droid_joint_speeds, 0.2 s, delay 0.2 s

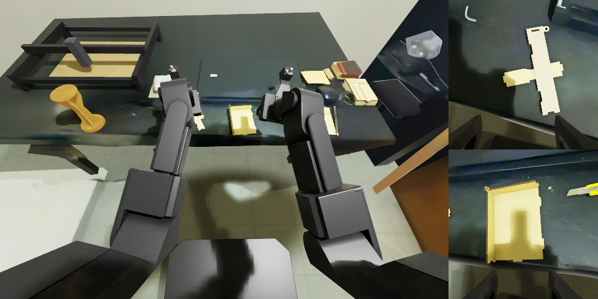R joints -17 0 12 -98 -15 -17 77, 598 -102 124, 56 27 -78, 4 -95 -30, 40. L joints 23 4 -12 87 -8 24 -84, 623 152 104, 47 10 -88, 22 -98 1, 59. Torso joints 60. Base. Camera 213 29 546, 52 -1 -86, -2 -100 0

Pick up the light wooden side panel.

[0.00, 0.00, 0.00, 0.00, 0.00, 0.00, 0.00, 0.60, 0.00, 0.00, 0.00, 0.00, 0.00, 0.00, 0.00, 0.40, 0.000, 0.049, -0.002, 0.00]
